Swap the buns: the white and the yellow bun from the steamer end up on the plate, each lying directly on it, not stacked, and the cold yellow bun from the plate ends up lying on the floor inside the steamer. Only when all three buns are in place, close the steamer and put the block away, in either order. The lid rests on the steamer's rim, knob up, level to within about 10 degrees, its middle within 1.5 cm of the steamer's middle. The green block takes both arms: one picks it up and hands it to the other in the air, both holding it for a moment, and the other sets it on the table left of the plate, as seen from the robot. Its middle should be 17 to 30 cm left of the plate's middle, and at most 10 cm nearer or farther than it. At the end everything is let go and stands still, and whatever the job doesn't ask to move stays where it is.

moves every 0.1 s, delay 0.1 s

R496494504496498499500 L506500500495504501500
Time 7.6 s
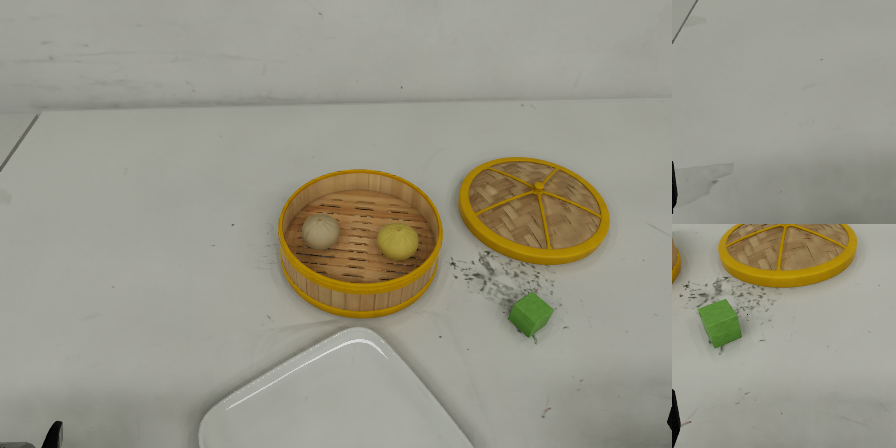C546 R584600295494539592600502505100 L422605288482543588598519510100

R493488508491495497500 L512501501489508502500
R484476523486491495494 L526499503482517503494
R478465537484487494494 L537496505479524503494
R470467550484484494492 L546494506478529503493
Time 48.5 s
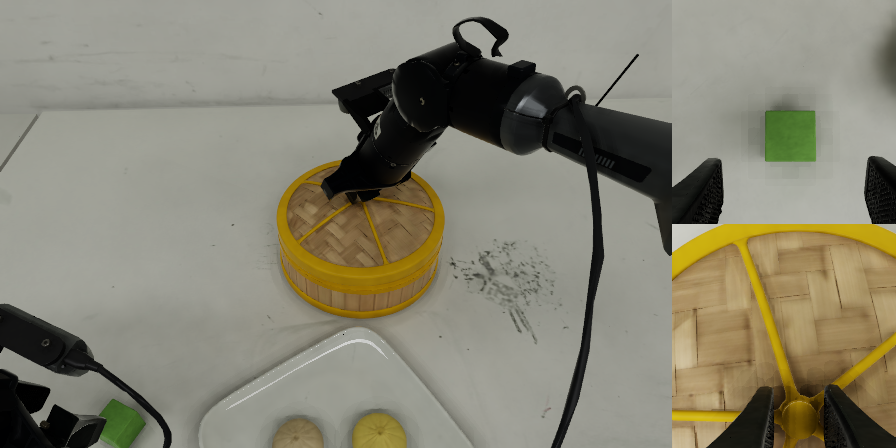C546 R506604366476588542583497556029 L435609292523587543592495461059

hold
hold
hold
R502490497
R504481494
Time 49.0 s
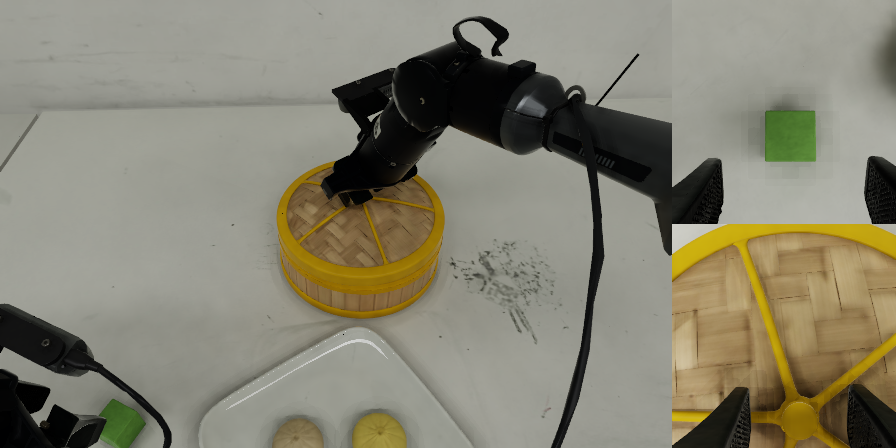C546 R506604366475588542583497556040 L435609292523587543592495461059

R511468483
R518459474
R521464470
R521474469
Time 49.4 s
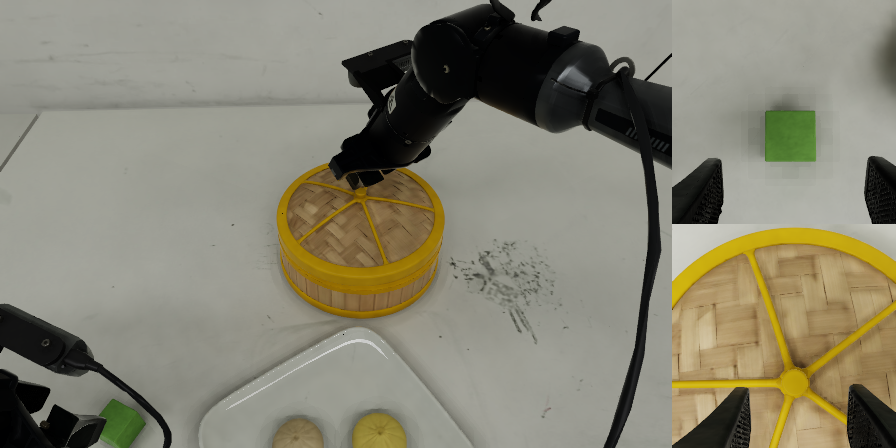C546 R509592362474586544583497555040 L435609292523587543592495461059

R516488475497500498500
R512495480497500498500
R508501487497500498500
R505504491497500498500
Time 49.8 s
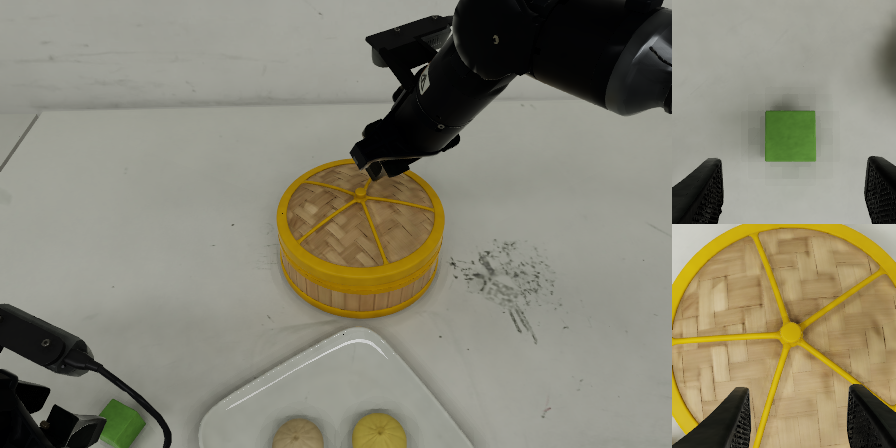C546 R514585356474586544583497555040 L435609292523587543592495461059

R503505493497500498500
R502506494497500498500
R502506494497500499500
R502505494
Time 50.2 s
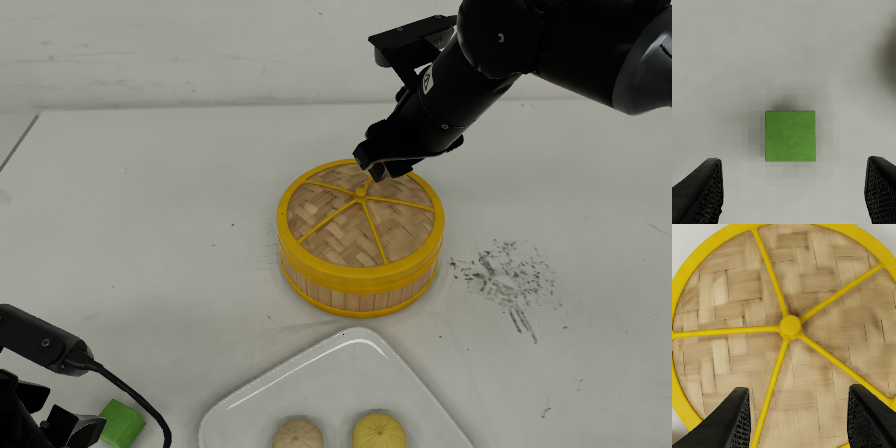C546 R514585355474586543583497555040 L435609292523587543592495461060

R502505495
R501503497
hold
hold
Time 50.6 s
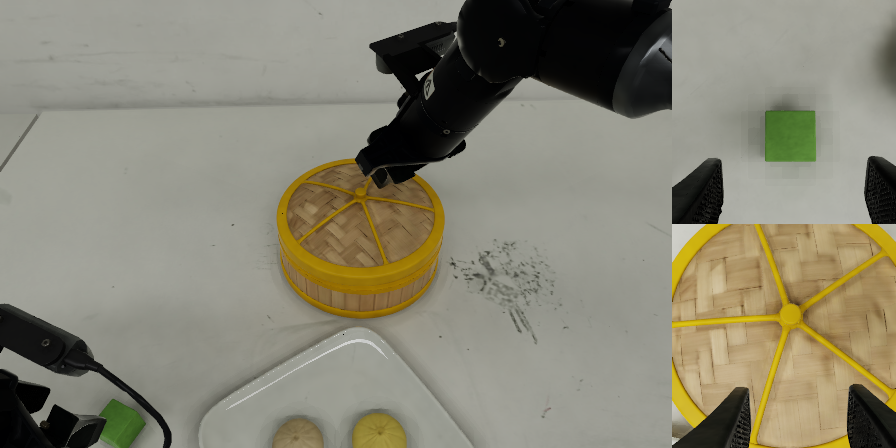C546 R515586354475587542583497555040 L435609292523587543592495461060

hold
hold
hold
hold
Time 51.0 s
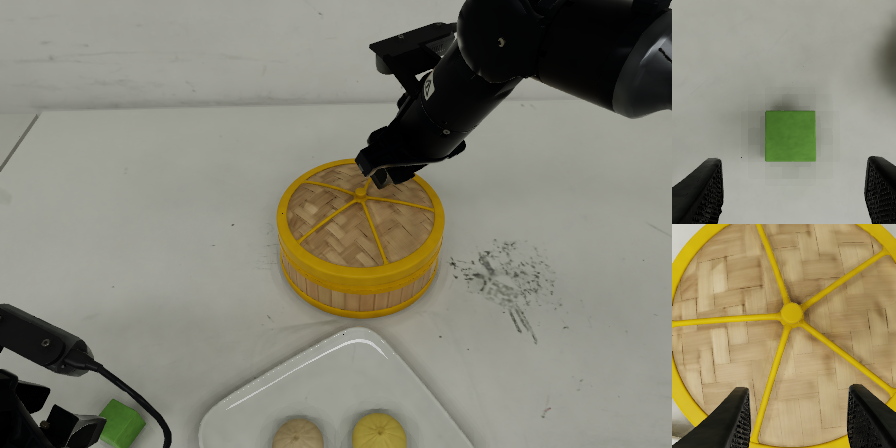C546 R515586354475587542583497555040 L435609292523587543592495461060

hold
hold
hold
hold
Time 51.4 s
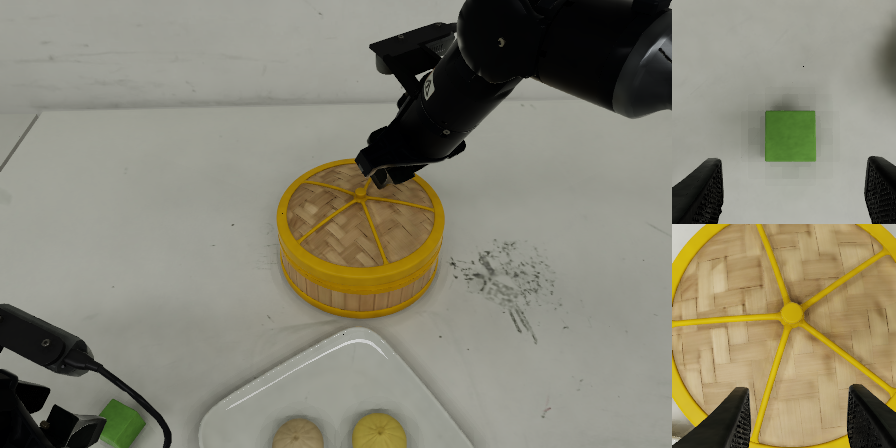C546 R515586354475587542583497555040 L435609292523587543592495461060

hold
hold
hold
hold
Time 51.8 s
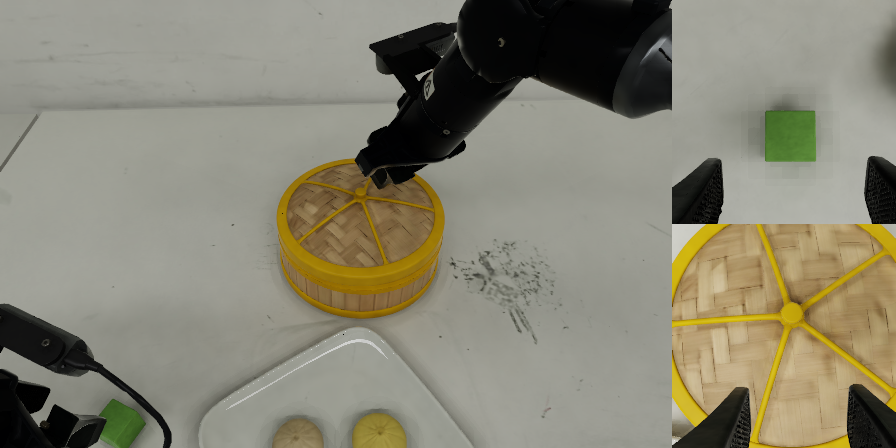C546 R515586354475587542583497555040 L435609292523587543592495461060

done
